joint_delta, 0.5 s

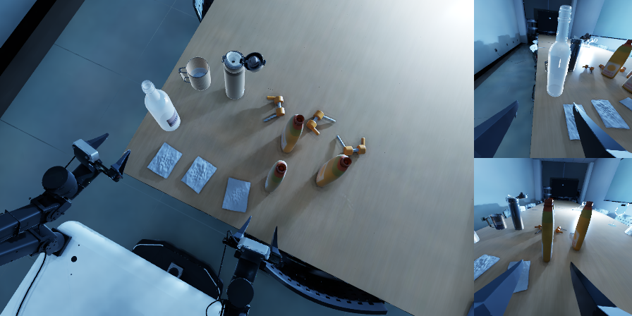R joints 12 64 12 47 8 0, 340 -250 143, 99 9 -13, 9 -100 2, 73. L joints -10 70 17 43 0 0, 352 242 139, 97 -15 -19, -15 -99 3, 85. Camera 306 -190 973, 21 11 -97, 46 -89 0

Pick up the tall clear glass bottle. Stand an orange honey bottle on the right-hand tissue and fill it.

R511682609602514503499 L480699654553515516500
